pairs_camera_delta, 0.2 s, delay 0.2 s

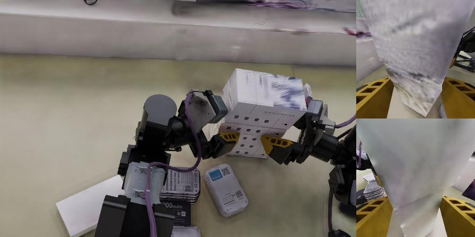R 199 11 873, -90 -41 14, 42 -75 52, 75. L 98 2 857, 89 -23 40, 40 82 -42, 74. Camera 847, 16 -45 -88

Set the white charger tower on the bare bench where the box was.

R: position x=+4 y=-12 z=-23 rotation rx=+4.3 ry=+0.3 rz=+0.7 grip=-40 | L: position x=+5 y=-15 z=-30 rotation rx=+3.3 ry=+0.0 rz=+0.6 grip=-41
